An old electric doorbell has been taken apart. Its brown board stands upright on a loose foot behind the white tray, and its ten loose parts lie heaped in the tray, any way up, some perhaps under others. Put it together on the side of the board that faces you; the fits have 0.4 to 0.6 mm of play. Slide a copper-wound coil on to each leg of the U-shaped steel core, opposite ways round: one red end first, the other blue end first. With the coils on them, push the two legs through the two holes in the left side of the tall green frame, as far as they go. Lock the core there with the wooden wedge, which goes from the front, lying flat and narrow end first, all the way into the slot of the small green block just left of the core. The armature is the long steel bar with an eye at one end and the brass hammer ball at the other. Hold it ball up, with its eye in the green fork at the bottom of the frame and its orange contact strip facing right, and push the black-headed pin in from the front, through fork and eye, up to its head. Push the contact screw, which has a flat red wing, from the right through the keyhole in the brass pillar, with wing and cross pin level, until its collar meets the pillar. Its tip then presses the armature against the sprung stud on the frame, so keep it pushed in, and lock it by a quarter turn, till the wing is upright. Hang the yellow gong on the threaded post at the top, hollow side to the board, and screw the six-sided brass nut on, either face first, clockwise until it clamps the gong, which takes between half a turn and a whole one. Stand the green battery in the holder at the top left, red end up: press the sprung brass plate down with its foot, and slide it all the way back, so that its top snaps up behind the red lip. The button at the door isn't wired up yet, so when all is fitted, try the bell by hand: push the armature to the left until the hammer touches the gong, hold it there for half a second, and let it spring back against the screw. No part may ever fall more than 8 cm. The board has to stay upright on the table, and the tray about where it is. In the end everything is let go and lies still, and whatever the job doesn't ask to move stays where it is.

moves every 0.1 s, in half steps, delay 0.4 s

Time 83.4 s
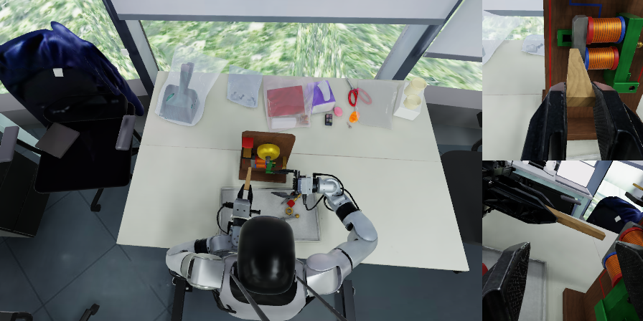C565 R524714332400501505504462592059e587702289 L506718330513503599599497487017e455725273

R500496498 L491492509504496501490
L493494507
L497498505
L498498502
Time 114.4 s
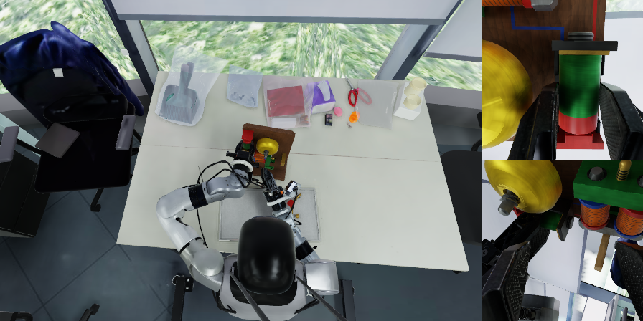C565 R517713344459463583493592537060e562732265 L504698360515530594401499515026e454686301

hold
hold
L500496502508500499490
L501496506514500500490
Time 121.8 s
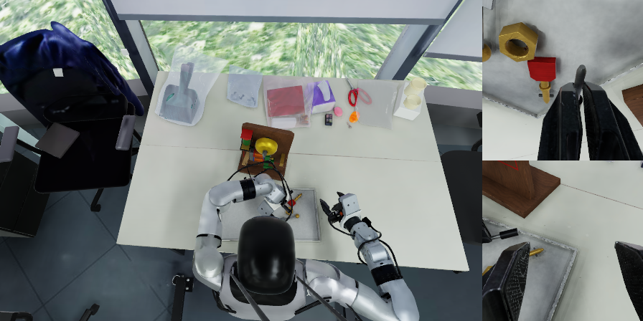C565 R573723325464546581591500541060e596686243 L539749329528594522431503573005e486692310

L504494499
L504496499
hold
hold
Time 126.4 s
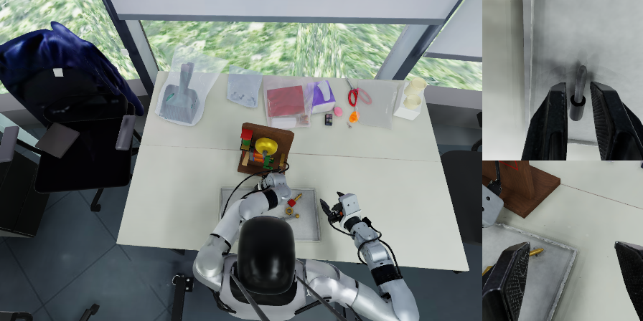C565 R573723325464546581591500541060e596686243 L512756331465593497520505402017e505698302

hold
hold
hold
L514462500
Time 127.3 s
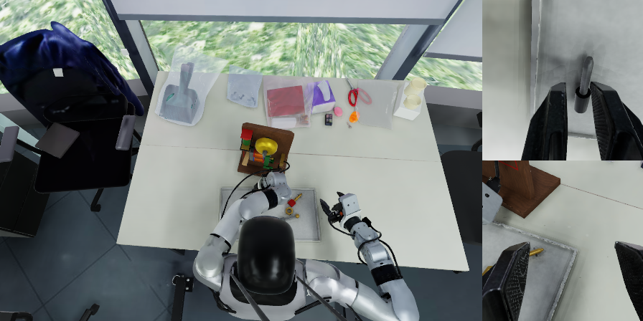C565 R573723325464546581591500541060e596686243 L513752332463593499519507402017e504696303

L530464411459522439510e406468519
L534470412464518432500
L537480420476510427500
L539478430487502425500
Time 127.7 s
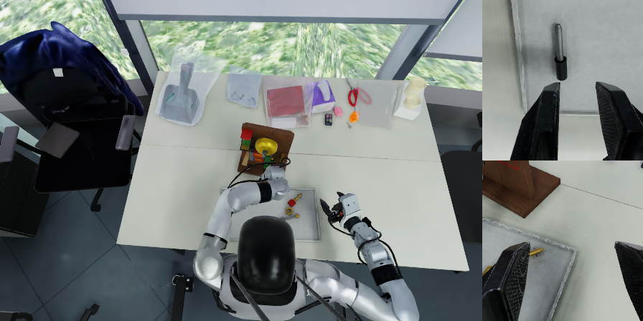C565 R573723325464546581591500541060e596686243 L513743326474596487513490401028e495688308

L539480444502490425500
L538478454514480427500
L534484469527470434500
L528486482536464440500e446604417
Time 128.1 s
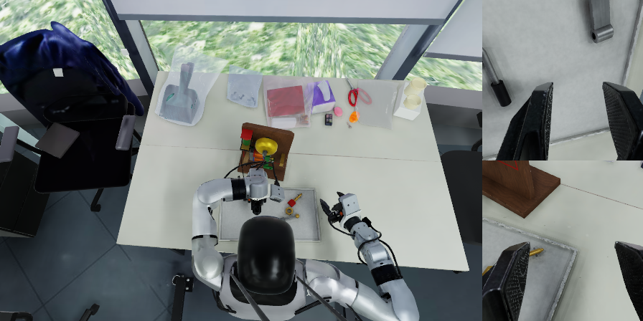C565 R573723325464546581591500541060e596686243 L515741313508595469502469405034e477689309

L522500499545458449500e454590403
L521512503548456457500
L519514509546462467500
L515508518543468476500
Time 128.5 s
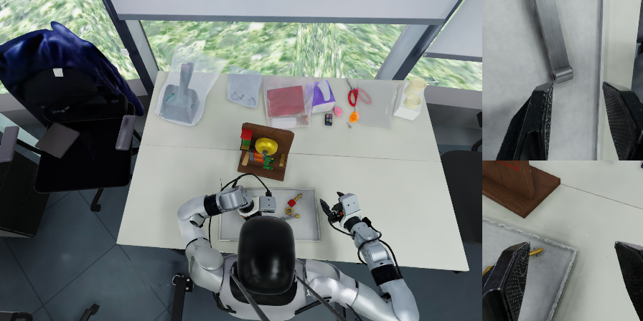C565 R573723325464546581591500541060e596686243 L519744304547585478505472404034e463708299

L512498516530482486500e476502461
L511490507517494492500e486494486
L510486499507502493500
L507490489499502494500
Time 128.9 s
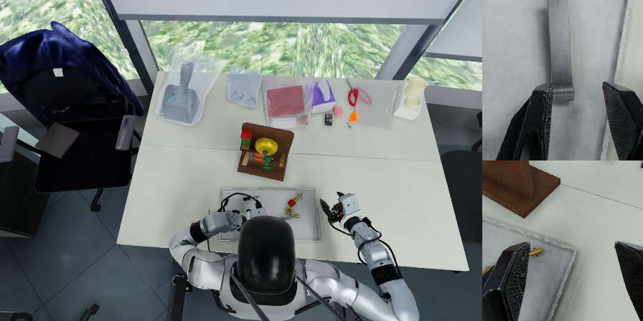C565 R573723325464546581591500541060e596686243 L521749302566575510526490404034e456722282

L505492491
L505492491
L503492495
L501494496
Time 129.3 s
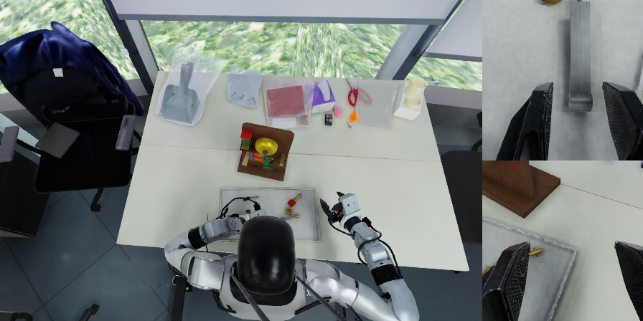C565 R573723325464546581591500541060e596686243 L522750305567571522531500405034e454722278

hold
hold
hold
hold
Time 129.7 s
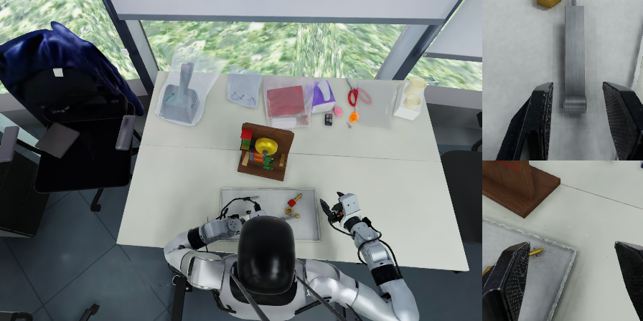C565 R573723325464546581591500541060e596686243 L523749304568570521531499405034e454722278

L513516506
L526532511
L531542516
L526540514
L524532513
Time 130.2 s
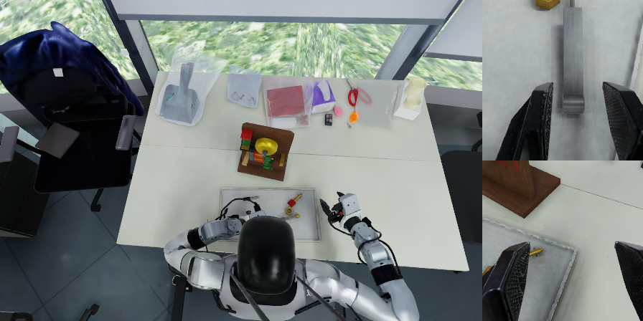C565 R573723325464546581591500541060e596686243 L523748304569570521531499405034e454722278

L522526511
L513516508
L505508505
L501504504502502502472
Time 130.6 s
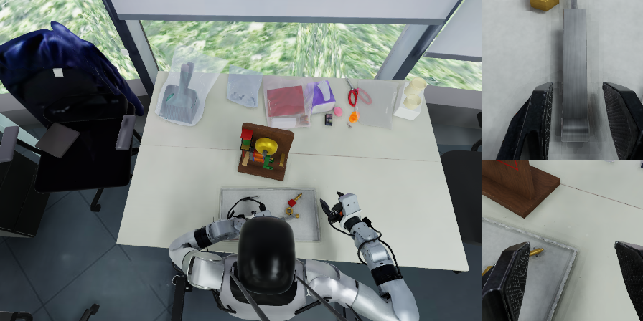C565 R573723325464546581591500541060e596686243 L528754305569570521531498405034e457724279

L500504502500502502472
L500504500500502502484
L498504500500502502490
L498504500500500502490
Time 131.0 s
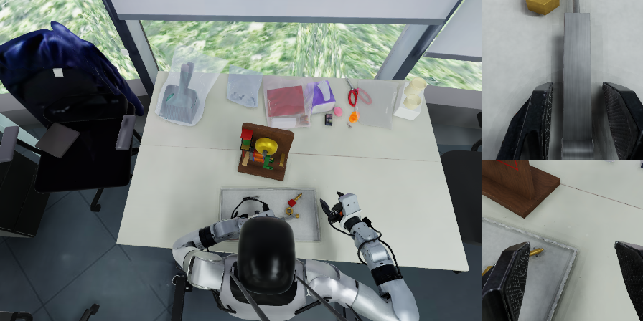C565 R573723325464546581591500541060e596686243 L530756306569569521531498405028e459725280

L498504500500500502490
L498484500
L498464498
L498446498
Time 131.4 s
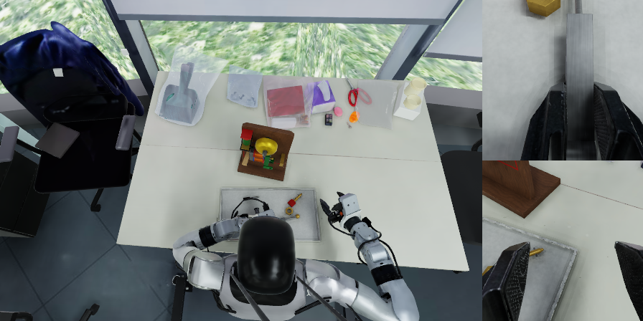C565 R573723325464546581591500541060e596686243 L530756307569569521530499405017e459725280

L502434500
L504452501
L500474500
L502488502
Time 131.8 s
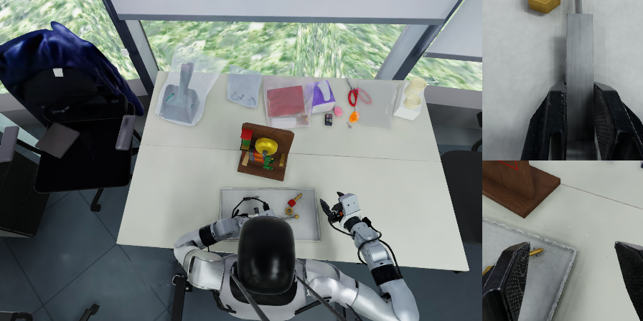C565 R573723325464546581591500541060e596686243 L529755306567572521531499405017e460725281

L504488501
L506488501
L506488501
L504490501
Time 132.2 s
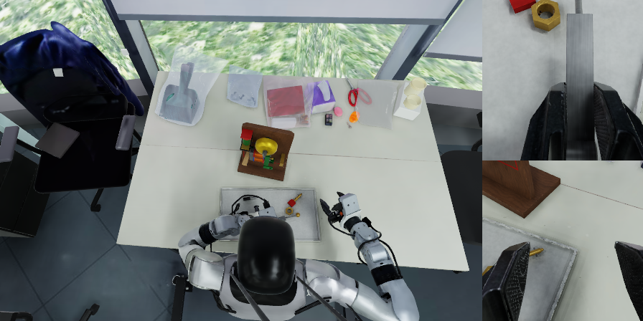C565 R573723325464546581591500541060e596686243 L529749306567572520531499405017e463725283

L504494501
L504494501
hold
hold
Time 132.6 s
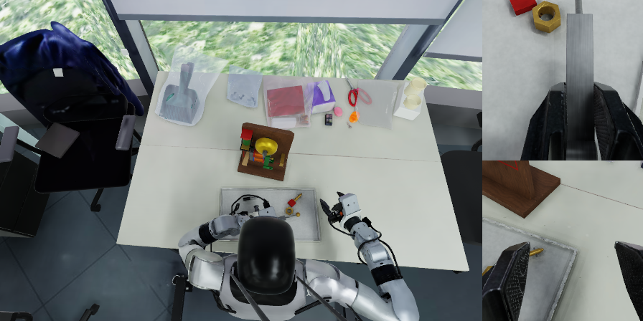C565 R573723325464546581591500541060e596686243 L529748306567571521531499405017e463725283

hold
hold
R469496498498506514500 L490484516508496485490
R439494496498514529500 L480468531516492469490
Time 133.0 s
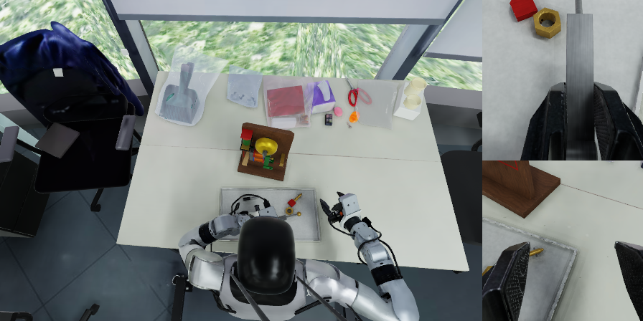C565 R573723325464546581591500541060e596686243 L530747306568570521530499405017e462725283

R400492490495516547462 L471442553528488452490
R381494486490516558462 L475422564536486438490
R370494484487506564476 L468414573541484436490
R368498480483498565495 L462414576543482435490
R370502478483488563500 L463426566539486448490
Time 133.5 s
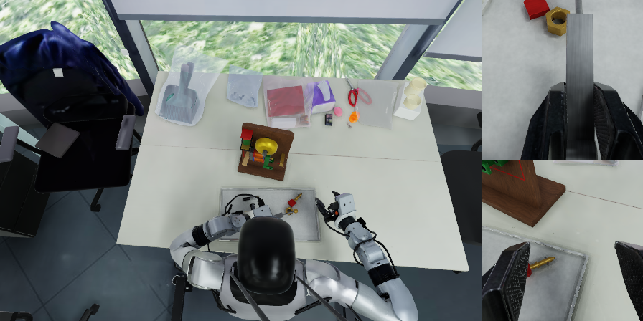C565 R567722325464543583593508536053e596689244 L527746309574563526534499406017e456723278

R367502474482478561500 L465442553533488459490
R386506476484474547500 L478468529519494479490
R406508477489472534500 L488488512509496491490
R445510481490482518500 L494498501
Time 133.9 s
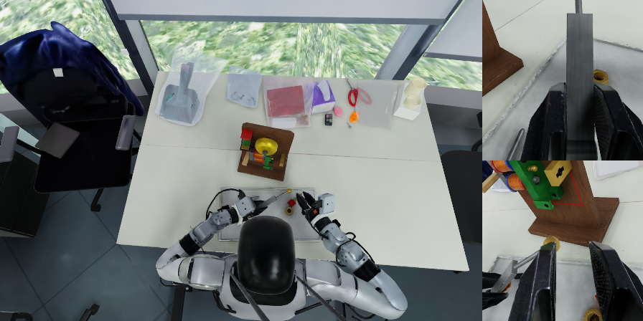C565 R545719325454529584585542532023e596699250 L522733320587525543544501410017e450722267

R472506486495490507500 L496502499
R486502490496494503500 L496502499
R491500491 L496502501
R491498493
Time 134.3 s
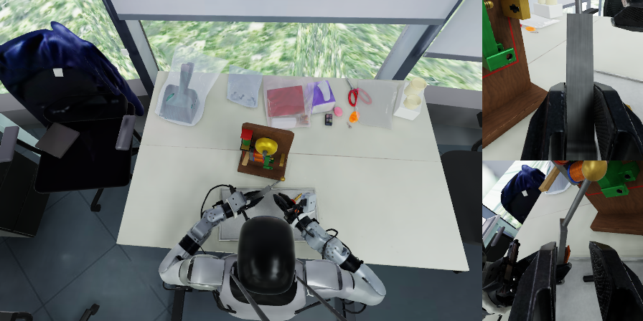C565 R527718323437519575566565538023e591712256 L519727325587508549548504413017e451723265

R491498493
R493498493
R495498495
R495498497
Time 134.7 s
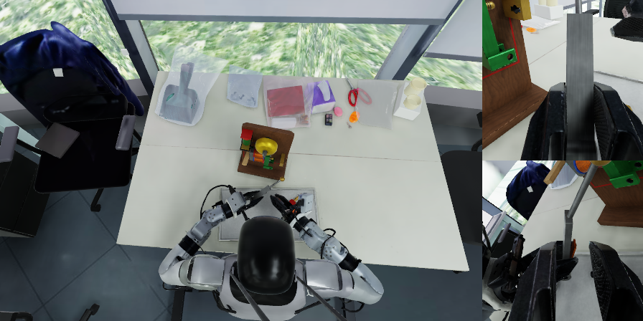C565 R526719323435519574564567538023e591713257 L518727325587507549549504413017e451723264

hold
hold
hold
hold
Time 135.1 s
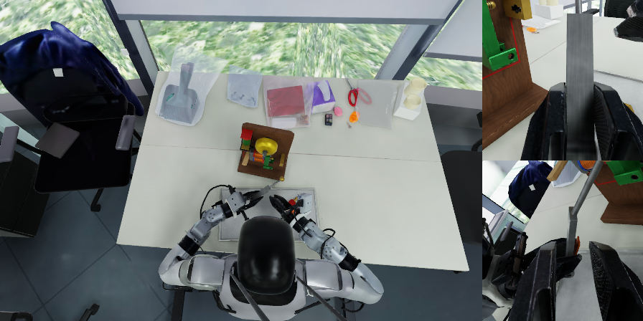C565 R525719322434519573563567539023e591713257 L518727325587507549549505413017e451723264

R492502513
R483506525
R487512524
R491518519496500499500
R490514518
R491510519
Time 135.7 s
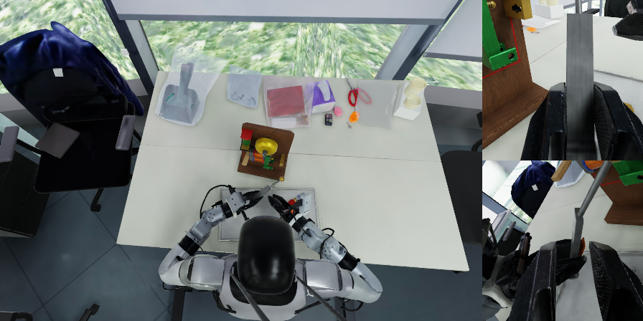C565 R523718323433518572562568540023e590714258 L518728325587507549549505413017e451723264

R492510515
R494510515
R492508515
R492508515
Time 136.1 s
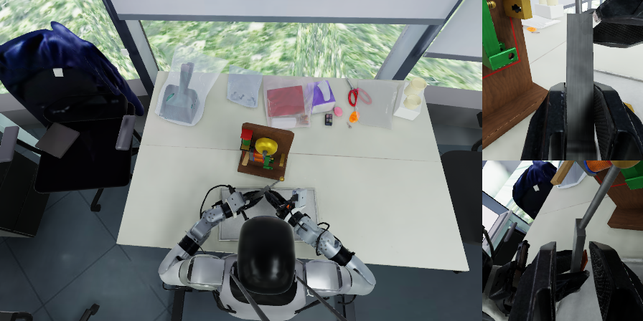C565 R521719326433518572561569540023e588717263 L518728325587507549549505413017e451723264

R496506513
R499506508
R501504506
R503502504502502500478
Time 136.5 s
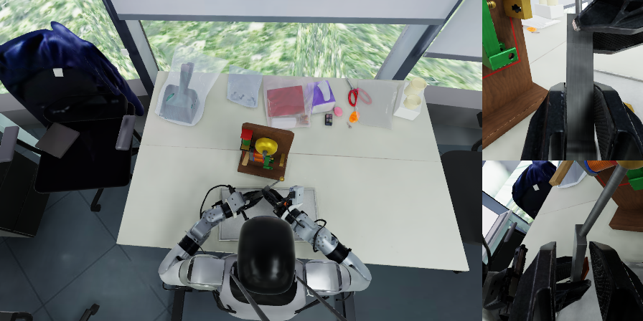C565 R519720328433518572561569539023e586719265 L518728325587507549549505413017e451723264

R503502504502502500478
R503500504502502500491
R500500502500500500495
R500500502500500500495
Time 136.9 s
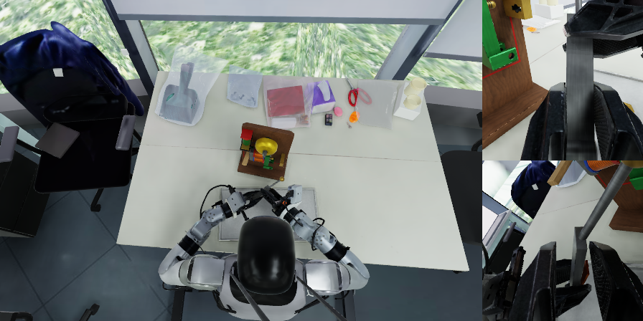C565 R518721329433519572561569539016e585719266 L518727325587507549549505413017e451723264

R500500502500500500495
hold
hold
hold
hold
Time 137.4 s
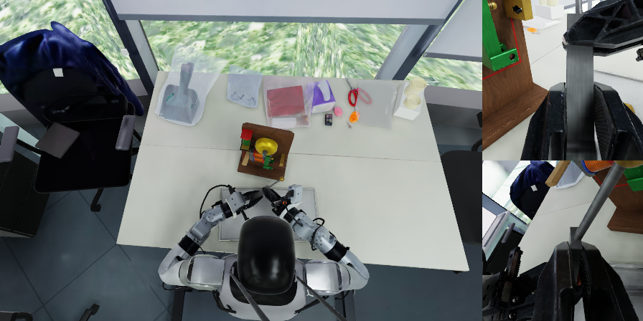C565 R518721329433519572561569539006e585719266 L518727326587507549549505413017e451723264

L502502498500500500514
L502502498500500500513
L502502498500500502509
hold
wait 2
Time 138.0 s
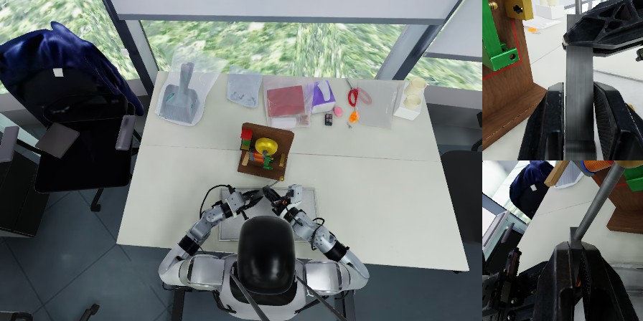C565 R519721330433519572562568539006e585719266 L518727326587507549549505413023e451723264

L480500489
L460498477
L446490473
L448480475503500495500
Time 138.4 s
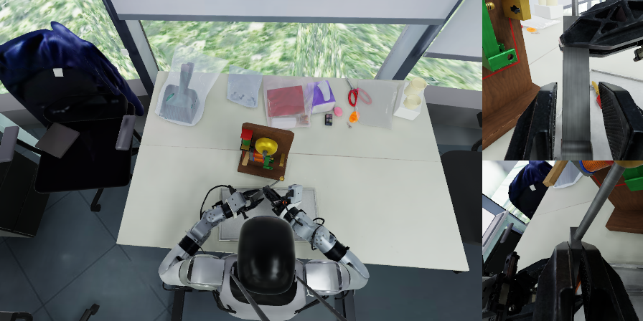C565 R519722330434519572562568539006e585719266 L518727325587507549548505413028e451723264

L449514497498510512500
L450548519492522529500
R530488498 L446578536486526542500
R560480498 L444592536480524545500
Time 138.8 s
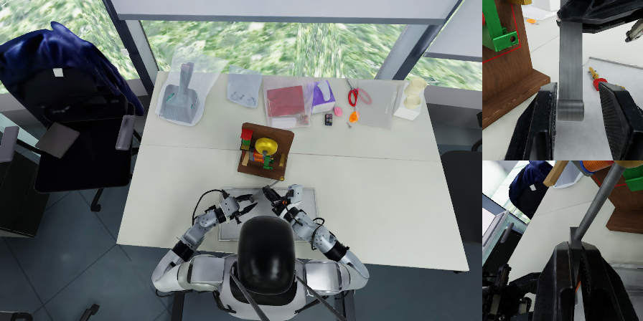C565 R519721330434519572562568539006e585719266 L512729321587511549548505413028e447720260

R550484499 L444600532479524549500
R521484503 L440602533481526551500
R503490504 L454570521487516534500
L473538508492504517500
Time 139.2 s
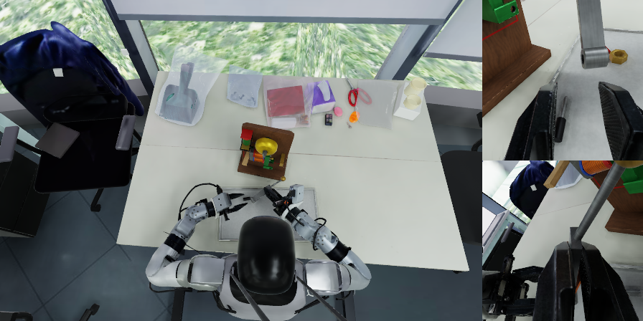C565 R522721329433520572562568539006e587718266 L504736323590527536534509407028e444716264

L490510499
L494500503
L495498505
L495496505
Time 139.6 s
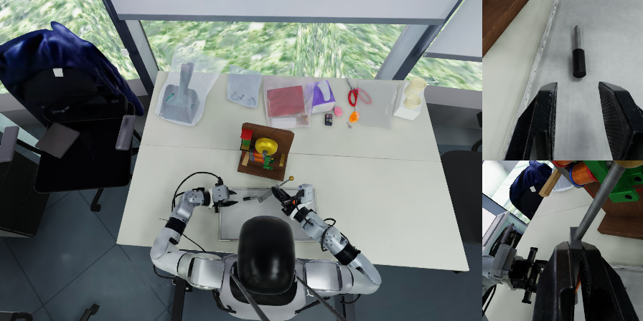C565 R526719329433519572562568539006e590714263 L497750328584551520519507402028e446715275

L495496507
L495496507
L497496505
L499498504
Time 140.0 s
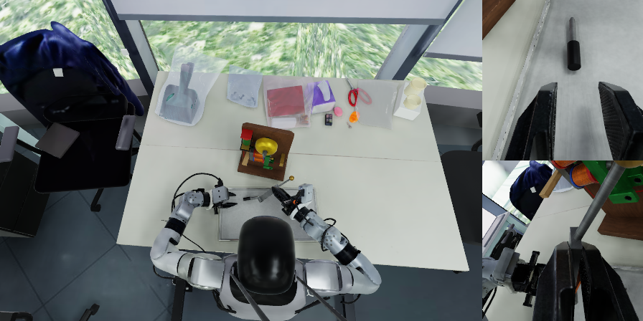C565 R526719329433519572562568539006e590714263 L496751327583552519518506402028e446715274

hold
hold
hold
hold
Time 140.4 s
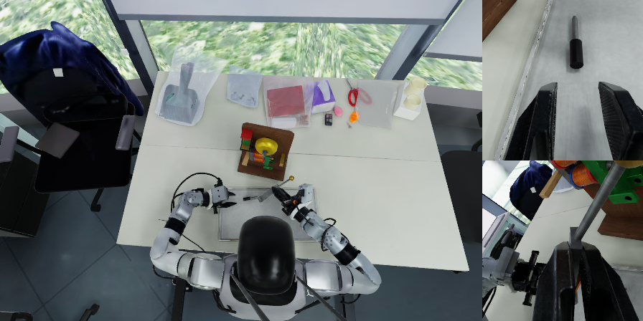C565 R526718329433519572562568539006e590714263 L496751327583552519519506402028e446715275

L521510503
L539520505
L547526504
L541530502498502500500
L535526503
L529524504
L518516499
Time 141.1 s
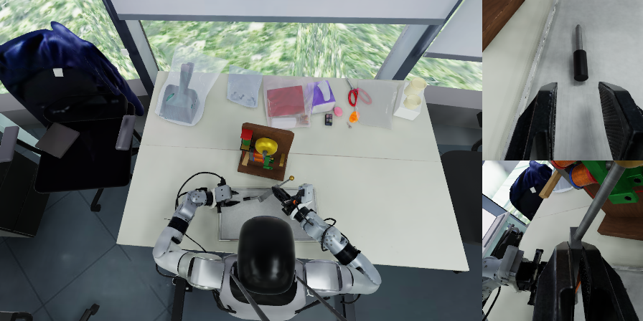C565 R526719329433519572562568539006e590714263 L500752329584551520519507402028e447716276

L510510497
L505506495500500502472
L505504495500502500472
L505504493498502500485
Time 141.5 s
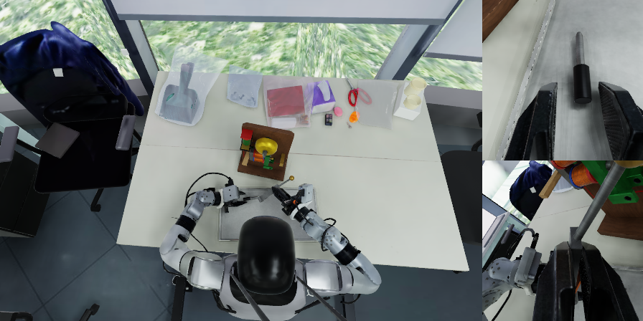C565 R526719329433519572562568539006e590714263 L505756330584551520519506402028e451719278

L505504493498502500489
L505504495498502500489
L503504495498502500489
L501484496
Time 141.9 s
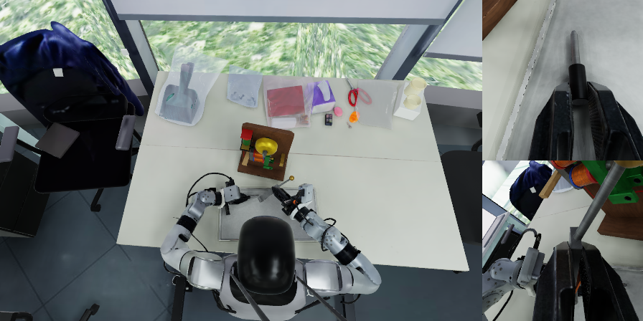C565 R526719329433519572562568539006e590714263 L506756330583551520520507402012e451719278

L499462496
L502444498
L504432501
L503452504
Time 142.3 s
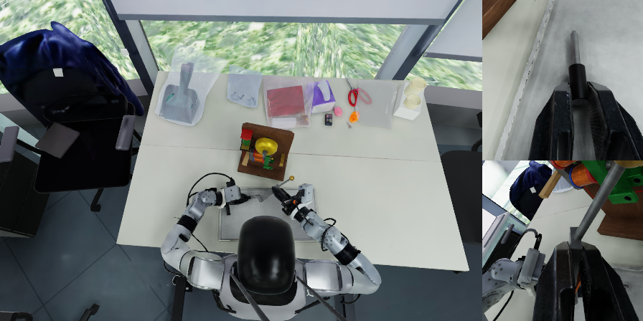C565 R526719329433519572562568539006e590714263 L506756330583552520519507402012e451719278

L503470506
L501484508
L501486508
L501486508
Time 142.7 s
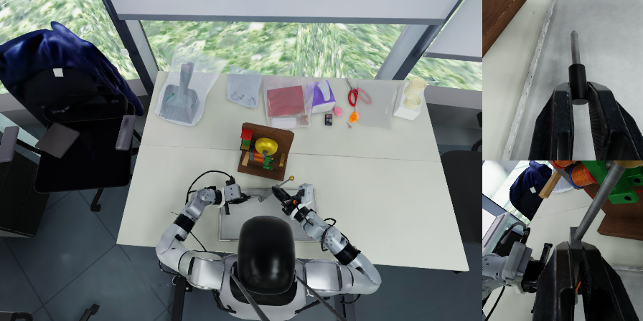C565 R526719329433519572562568539006e590714263 L506750328583553518518505402012e449716278

L501486508
L501490506
L499494504
L500496502
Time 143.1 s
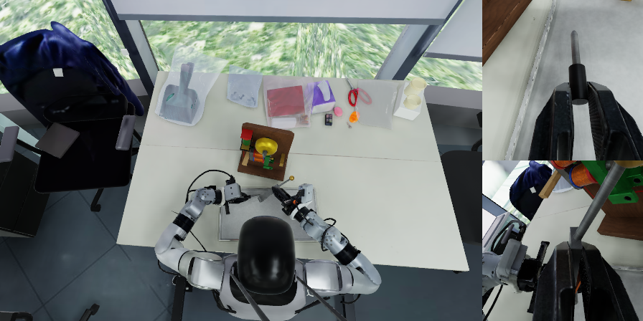C565 R526719329433519572562568539006e590714263 L506748328583553518518505402012e448716278

hold
hold
hold
hold
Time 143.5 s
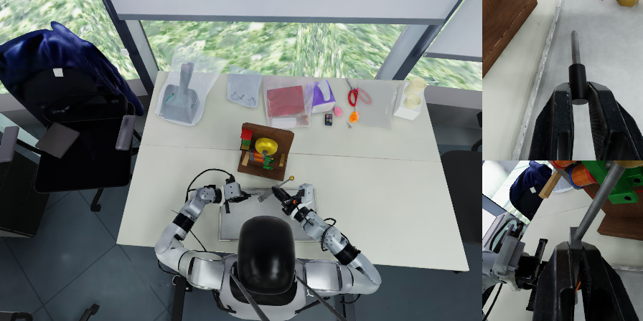C565 R526719329433519572562568539006e590714263 L506747329583552519519506402012e448716278

R507498507504514487495 L495484495498494484490
R512496516511528476495 L492466489494486469490
R515490522519544465495 L490448485489480449490
R518488528522552456495 L492436487488476441490
R522488527524556452495 L492436489483472438490
R524490527521556449495 L494438489479470438490
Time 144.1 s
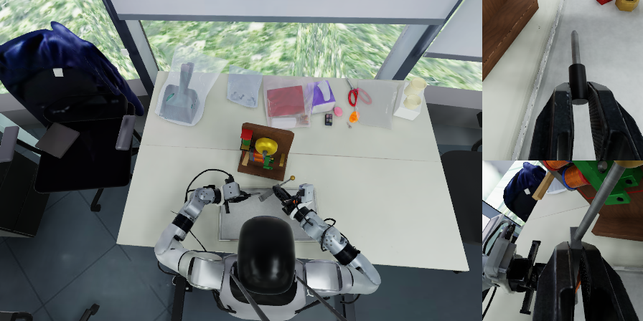C565 R527719331438521576566566536006e589715264 L506746328585548520521503402012e448716277

R523496519518548455495 L497448490475468439490
R520498515515540462495 L499456490472466441490
R515504508509524475495 L503466492466466444490
R505500503504510487495 L505472491462468447490
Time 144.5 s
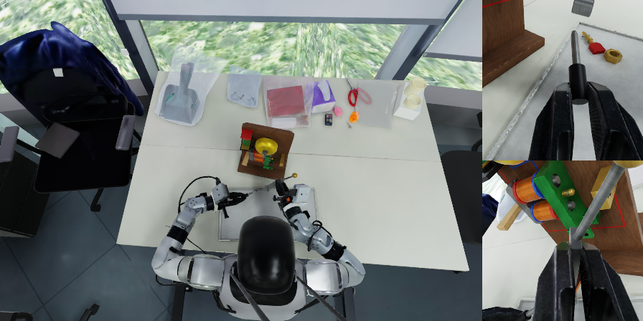C565 R530717336470522593588544518006e582721269 L504737326593521531535485408012e447719268

R500500500501502494495 L509480491459470449490
R496498501 L511486490455472450490
R496496499 L515494492453474452490
R496498499 L517498492449476453490
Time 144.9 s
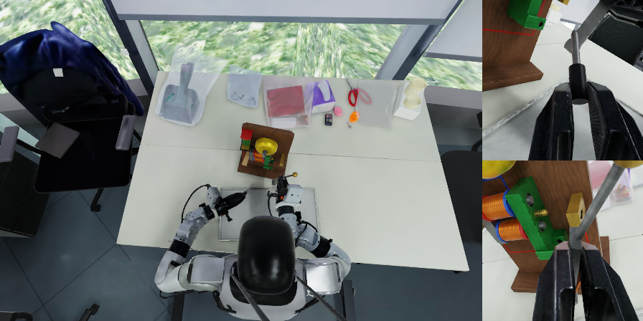C565 R534717339494519598597526501006e575725275 L504730325586497551544455422012e450722258

R496498499 L523508491447478455490
R498496498 L531514488443482453490
L538520495443484453490
L544524500441486454490
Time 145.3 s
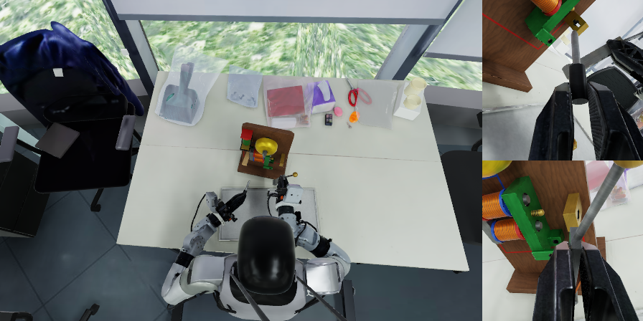C565 R534717339495519598597525500006e575725275 L504727325571489569540426447012e455725250

L551522517455492466490
L555516533468496476490
L556514543482502488490e551526545
L554518543487504494490
